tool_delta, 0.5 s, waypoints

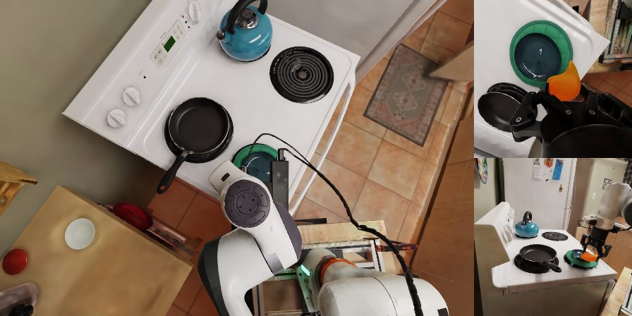R 22 671 48, 1 99 11, -3 11 -99, 75. Camera 749, 1 97 22, 100 -1 0

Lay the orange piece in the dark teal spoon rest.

R536444511503500510489
